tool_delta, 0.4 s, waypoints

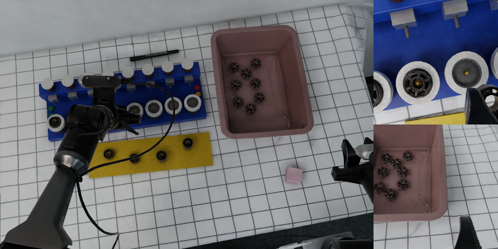R 340 719 184, -6 56 83, 100 -1 8, 37. L -172 840 290, 2 92 38, 100 0 -6, 24. Camera 953, 0 95 30, 100 0 0

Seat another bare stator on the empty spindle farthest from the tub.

R500500500500500500501 L512488520499499503490
